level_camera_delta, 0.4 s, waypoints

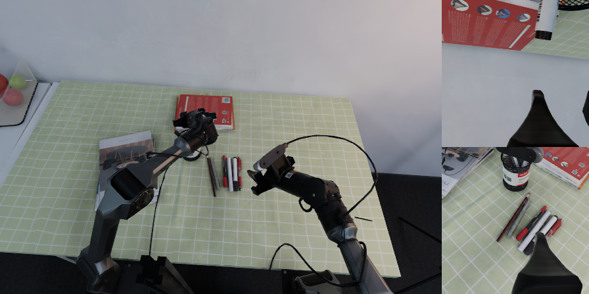R 112 655 361, -48 64 60, 76 -4 65, 40. L -97 722 612, -30 58 75, -94 -7 -32, 35. Camera 910, 1 83 55, 100 -2 0

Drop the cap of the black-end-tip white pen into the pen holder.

R500500500500500500499 L524545466498507517501
